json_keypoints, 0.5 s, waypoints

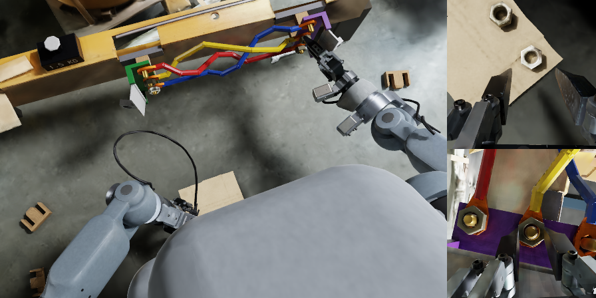R 432 -320 283, 95 31 -9, 1 25 97, 25. L 130 108 55, -24 -29 -93, -76 65 0, 42. Camera 101 23 1206, 16 -6 -98, -35 -94 0
{"right": {"points": [318.3, -357.0, 293.8, 431.8, -326.0, 261.3, 432.3, -314.6, 304.8]}, "left": {"points": [159.0, 142.3, 166.7, 106.3, 128.2, 55.4, 153.2, 87.8, 55.5]}}

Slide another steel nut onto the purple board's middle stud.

{"right": {"points": [321.4, -356.7, 293.6, 435.1, -328.7, 253.8, 435.8, -313.4, 312.2]}, "left": {"points": [153.7, 133.7, 143.8, 99.8, 120.1, 33.0, 146.4, 79.3, 32.7]}}
